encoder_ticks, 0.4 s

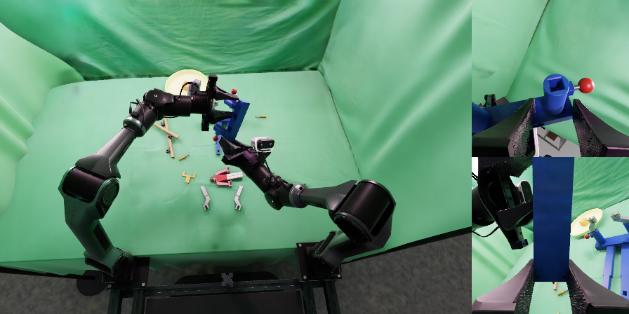R joints 44 90 -27 10 -55 35, 311 -34 199, 80 60 -9, 40 -63 -66, 34. L joints -23 110 -93 -76 55 -26, 387 -48 274, 10 -95 -29, 47 -21 86, 45. Camera -89 -36 883, 45 -2 -89, -3 -100 1
2543,3069,1736,2167,1420,2442,34,1785,3296,991,1180,2676,1749,45

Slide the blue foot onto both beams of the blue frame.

2543,3069,1736,2167,1420,2442,23,1778,3303,985,1177,2663,1743,44
